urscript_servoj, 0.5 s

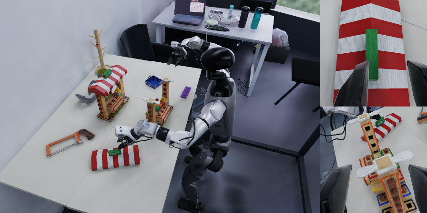R joints -54 -93 21 7 85 41 70, 275 -154 284, 25 93 -28, 89 -33 -30, 49. L joints -55 66 -31 22 -100 35 42, 406 318 99, 69 30 -66, 45 -89 6, 32. Camera 13 864 972, 23 -68 -70, -95 -31 0
servoj([-0.9447, -1.6229, 0.3730, 0.1212, 1.4785, 0.7120, 1.2247]) # right
rq_move(102) # right
servoj([-0.9579, 1.1580, -0.5339, 0.3761, -1.7506, 0.6157, 0.7386]) # left
rq_move(155) # left

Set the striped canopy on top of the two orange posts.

servoj([-0.9431, -1.6212, 0.3719, 0.1212, 1.4780, 0.7127, 1.2242]) # right
rq_move(100) # right
servoj([-1.0502, 1.1146, -0.6054, 0.5730, -1.6697, 0.7018, 0.6450]) # left
rq_move(154) # left
